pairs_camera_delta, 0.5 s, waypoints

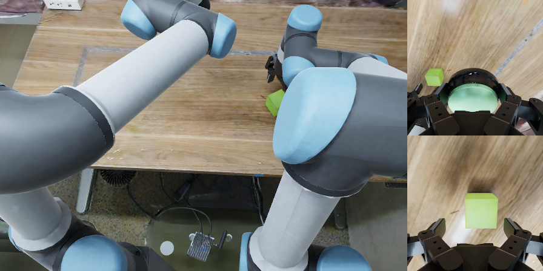R 235 -141 997, -2 47 89, 46 79 -41, 85. L 15 -274 866, 31 28 91, -47 -79 40, 73. Camera 914, 0 -45 -89

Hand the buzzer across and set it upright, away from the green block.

R: position x=+8 y=+11 z=+2 rotation rx=+0.7 ry=+0.5 rz=-0.8 grip=+1 | L: position x=-80 y=+100 z=+137 grip=-39
